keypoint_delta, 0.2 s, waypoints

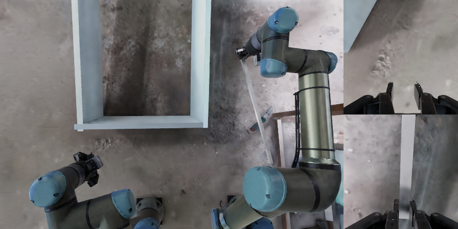R 385 785 338, 6 100 6, -99 7 -12, 19. L -282 773 -154, 0 100 -1, 51 0 -86, 37. Camera 993, 6 100 8, 100 -6 0

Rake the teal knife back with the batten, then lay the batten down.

R506585474469499529507495535 L500500500498500504502500496
